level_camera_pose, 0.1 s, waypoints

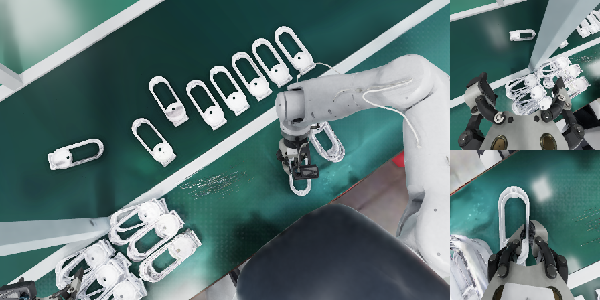R 199 1172 129, 6 80 -59, -100 0 -9, 6. L -402 953 -143, -14 59 79, 98 -3 20, 121. Camera 1196, 0 99 16, 100 0 0
R550793282506580441400500491006 L399738214486559579598497520121

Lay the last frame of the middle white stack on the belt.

R550789282506580441400500490000
